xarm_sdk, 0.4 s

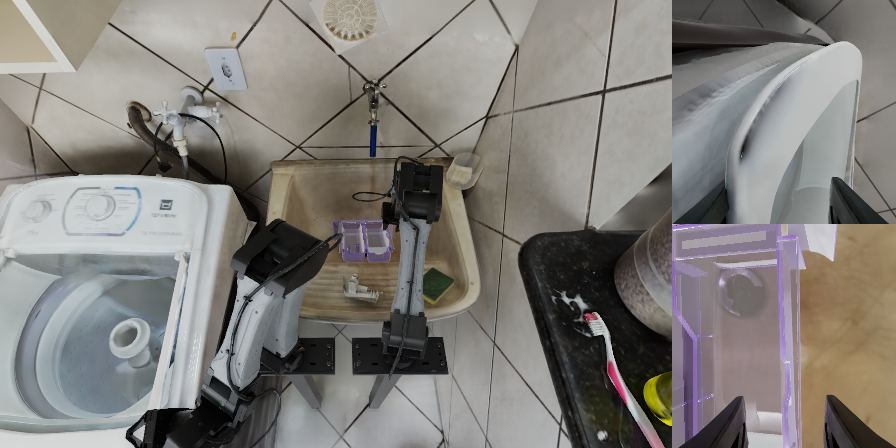R 451 -160 -507, -5 19 -98, -8 -98 -19, 40. L -156 363 -234, -5 90 -43, -9 43 90, 46. Camera -186 -6 511, 54 2 -84, 0 -100 -3
right.set_servo_cartesian([450.9, -159.6, -507.3, -169.2, 3.4, -3.8])
right.set_gripper_position(344)
left.set_servo_cartesian([-156.2, 363.0, -233.8, 115.8, 3.6, -175.2])
left.set_gripper_position(401)

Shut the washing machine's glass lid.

right.set_servo_cartesian([450.9, -159.6, -507.3, -169.3, 3.4, -3.7])
left.set_servo_cartesian([-152.1, 350.6, -221.2, 109.9, 5.3, -180.1])
left.set_gripper_position(389)
